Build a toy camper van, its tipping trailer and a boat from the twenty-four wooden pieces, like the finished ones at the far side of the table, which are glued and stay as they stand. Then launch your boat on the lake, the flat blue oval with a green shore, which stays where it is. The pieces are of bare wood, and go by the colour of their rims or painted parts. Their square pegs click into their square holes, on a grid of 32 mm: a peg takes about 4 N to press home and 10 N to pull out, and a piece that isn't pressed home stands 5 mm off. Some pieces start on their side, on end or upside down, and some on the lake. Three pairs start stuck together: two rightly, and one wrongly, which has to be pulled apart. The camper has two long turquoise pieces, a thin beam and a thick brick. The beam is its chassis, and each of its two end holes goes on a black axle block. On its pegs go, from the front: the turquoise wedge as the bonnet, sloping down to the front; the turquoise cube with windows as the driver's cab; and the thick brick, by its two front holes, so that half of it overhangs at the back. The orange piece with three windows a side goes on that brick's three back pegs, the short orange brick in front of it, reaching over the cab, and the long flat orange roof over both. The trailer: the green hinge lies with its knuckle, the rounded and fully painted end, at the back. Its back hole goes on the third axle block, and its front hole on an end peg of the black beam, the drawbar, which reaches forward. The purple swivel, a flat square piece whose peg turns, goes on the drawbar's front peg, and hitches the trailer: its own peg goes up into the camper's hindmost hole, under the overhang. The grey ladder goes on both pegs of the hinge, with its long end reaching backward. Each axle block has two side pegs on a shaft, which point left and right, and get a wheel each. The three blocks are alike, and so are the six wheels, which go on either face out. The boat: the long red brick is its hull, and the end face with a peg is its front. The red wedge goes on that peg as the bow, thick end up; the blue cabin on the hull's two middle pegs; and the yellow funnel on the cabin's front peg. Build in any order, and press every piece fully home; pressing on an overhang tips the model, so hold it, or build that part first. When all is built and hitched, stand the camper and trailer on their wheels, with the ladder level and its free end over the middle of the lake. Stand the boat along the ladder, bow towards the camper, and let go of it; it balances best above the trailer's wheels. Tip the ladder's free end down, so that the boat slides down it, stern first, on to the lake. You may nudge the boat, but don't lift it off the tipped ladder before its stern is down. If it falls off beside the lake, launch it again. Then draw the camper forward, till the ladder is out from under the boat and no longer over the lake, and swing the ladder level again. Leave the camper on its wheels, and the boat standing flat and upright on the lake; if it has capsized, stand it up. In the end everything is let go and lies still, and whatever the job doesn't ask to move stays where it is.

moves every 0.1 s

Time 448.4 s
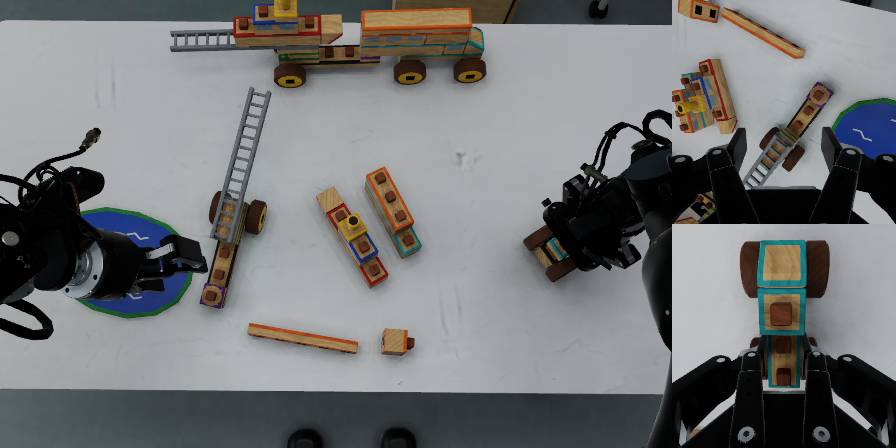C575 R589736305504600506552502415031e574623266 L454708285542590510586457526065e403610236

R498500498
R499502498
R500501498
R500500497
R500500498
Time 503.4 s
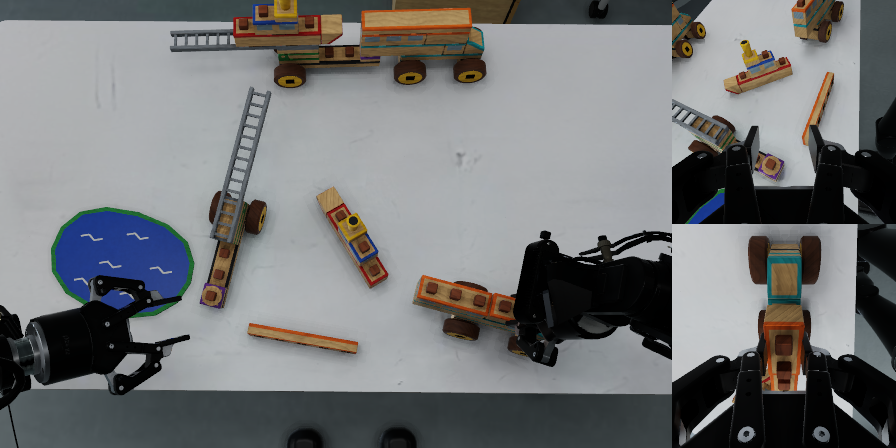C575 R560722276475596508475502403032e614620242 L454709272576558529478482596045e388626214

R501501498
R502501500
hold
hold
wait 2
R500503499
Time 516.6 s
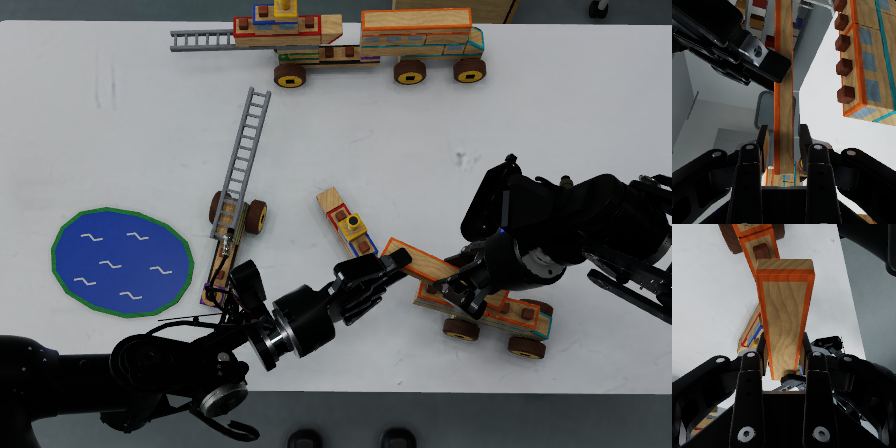C575 R534705285457590500454478414032e601611250 L524706290585512552498403525029e415668249

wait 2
R510503497505496501490 L488499493
R519507493509492501490 L475497486
R521507489508493502490 L465498489496501505500
R518506490507494502490 L463498494494503509500e466473481
R516505492507495502490 L464495499495503509500e469471481
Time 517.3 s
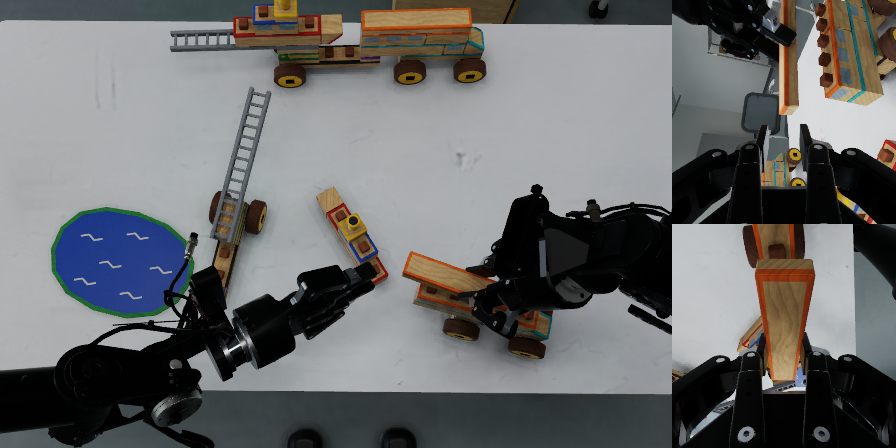C575 R542708282455589508466492406032e609612244 L511705285585521547506405531029e404659243

R515507492507494502490 L463497502494502509500
R517509492507494502490 L462496503493503511500
R514508492505496501490 L470495504495503509500
R507509495 L470495505496503509500
R502512498 L466496503493504511500
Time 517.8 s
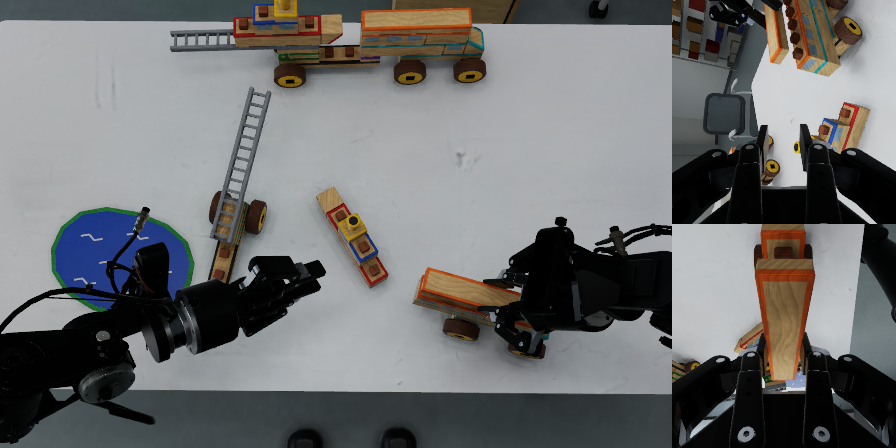C575 R548712279453587513474500404032e614615239 L495705285583542537525413543029e395644236

R501512498 L471495505495502509500
R501506499 L470495506496502509500
L466497503494504511500
L470495507496503509500
L472494507496502508500
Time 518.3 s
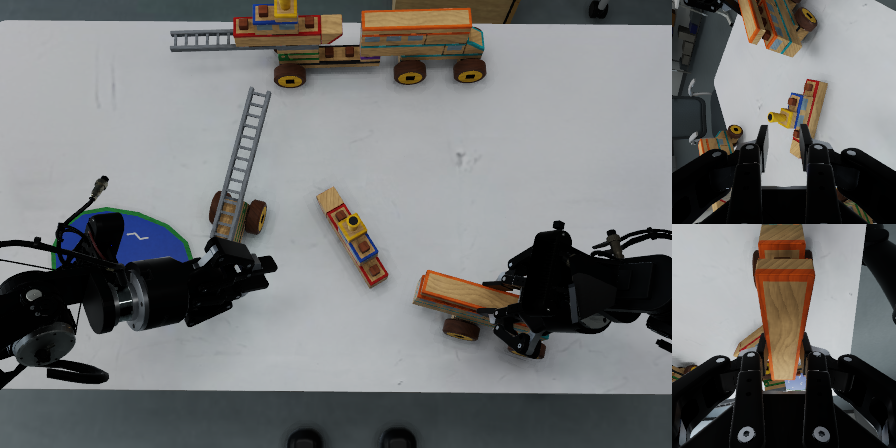C575 R548714279453587513473500404032e614616240 L480704285577559526542424550029e392633231

L471496504495503509500
L472496505496503509500
L484496505498501505500
L487496504499501504500
L486498501497502504500
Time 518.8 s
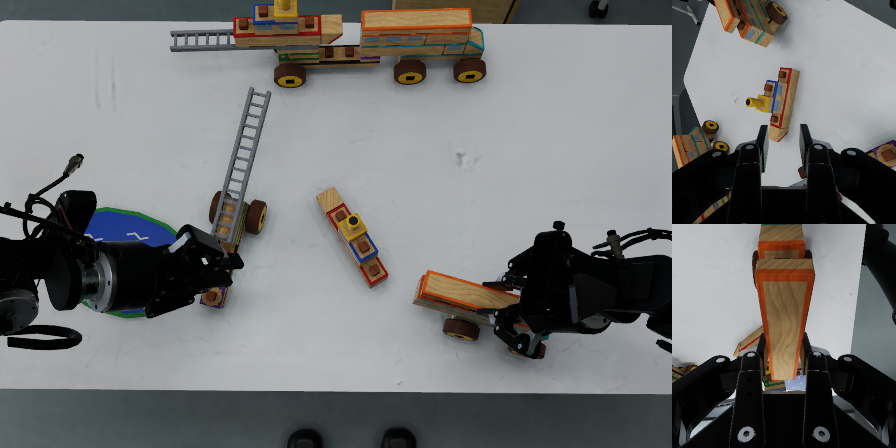C575 R549714279453587513473500404032e614616240 L470703286570569518552433553029e391630229

L486498504498501504500
L488498503499501504500
L491498501498501503500
L492498502498500502500
L492499502499501503500
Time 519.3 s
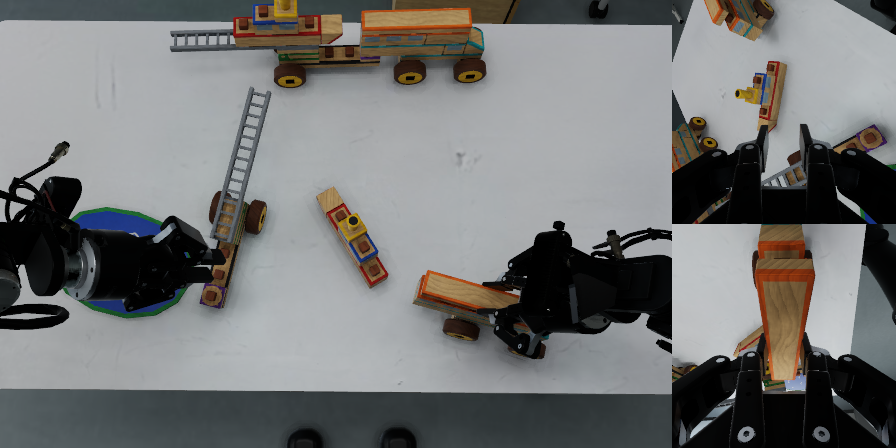C575 R549714279453587513473500404031e614616240 L464702287566573514557438554029e392628229

L492499501499501503500
L493499501499501502500e504490503
L496499501e503491503
L499498502
hold
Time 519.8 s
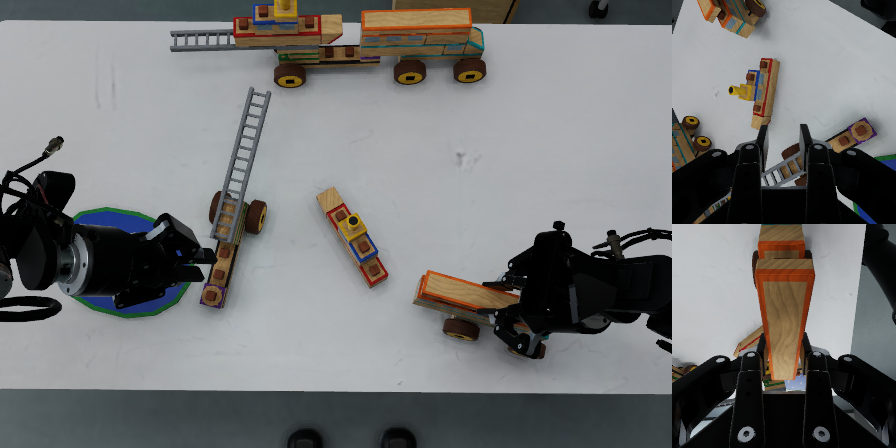C575 R549714279453587513473500404031e614616240 L462702287565575513559440555029e393626230

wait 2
R499501500501499500490
R499502500
R499504499
R499505499
R500505500
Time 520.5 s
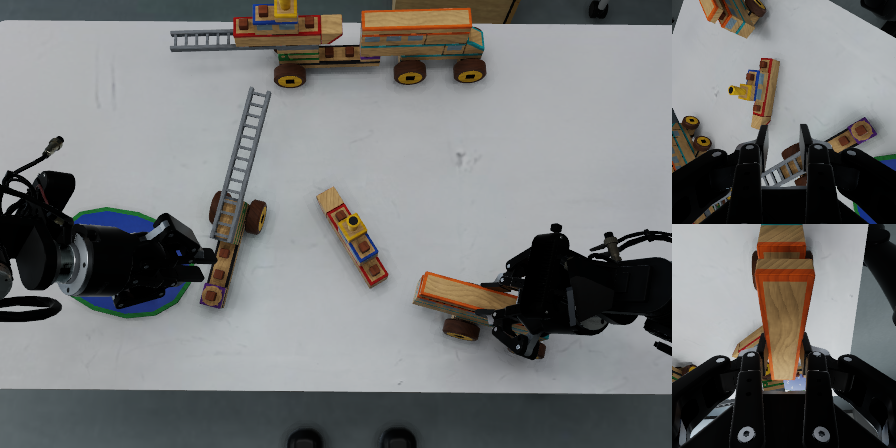C575 R548716279453587513474500403031e614616241 L462702287565575513559440555029e393626230

R500504500
R501505501
R501506500
R501504499
hold
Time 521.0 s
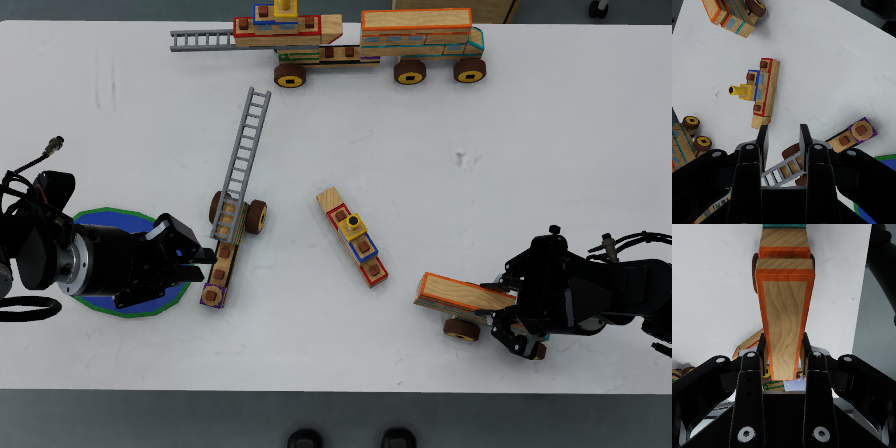C575 R548717279453587513474501403031e613617242 L462702287565575513559440554029e393626230

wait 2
R501503499
R502506498499501499490
R502507497
R504508496
R506510495498500497490
